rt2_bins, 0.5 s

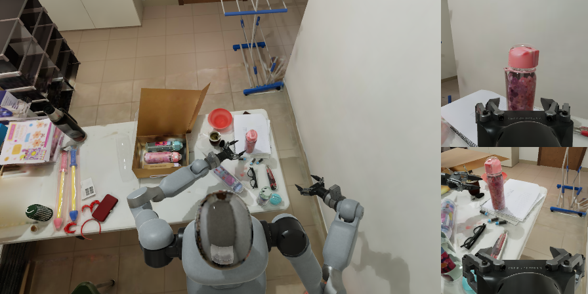R 297 -448 194, 72 33 -61, 42 -91 -1, 102. L 552 -157 150, 49 -85 -17, -87 -50 0, 77. Camera -85 7 1404, 45 -3 -89, -8 -100 -1

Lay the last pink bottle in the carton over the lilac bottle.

0 128 128 128 128 128 128 0 150 83 121 128 121 128 21
